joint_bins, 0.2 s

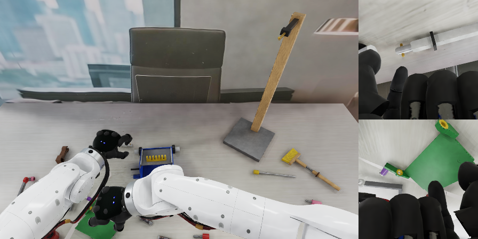R joints -53 -75 12 -83 -66 -27 11, 298 170 64, -30 14 -94, -41 -91 0, 25, tips -17 -130 192, -9 -162 192, -19 -117 104, -8 -115 99, 5 -116 88. L joints 73 -58 -51 -70 62 1 8, 565 168 45, 24 -49 -84, 97 10 23, 25, tips -19 139 199, -13 166 192, -13 122 113, 1 121 103, 13 122 90. Camera 90 -16 695, 69 -1 -73, -2 -100 0

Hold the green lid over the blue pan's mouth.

128 127 127 130 127 128 127 62 128 128 128 128 128 128 128 128 128 128 128 128 128 128 128 128 128 128 128 128 128 128 77 128 128 128 128 128 128 128 128 128 128 128 128 128 128 128
